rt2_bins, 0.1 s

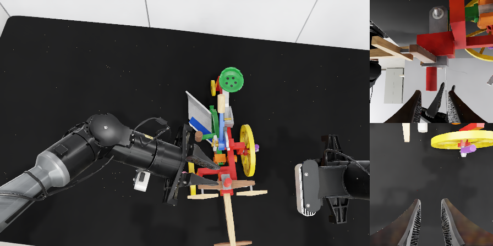R 262 -222 165, 22 30 -93, 95 14 27, 19. L 248 -42 170, -9 -86 -50, 99 -11 0, 24. Camera 103 -8 800, 36 3 -93, 9 -100 0

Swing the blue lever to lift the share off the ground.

0 128 133 128 132 128 123 182 131 128 128 126 119 126 255
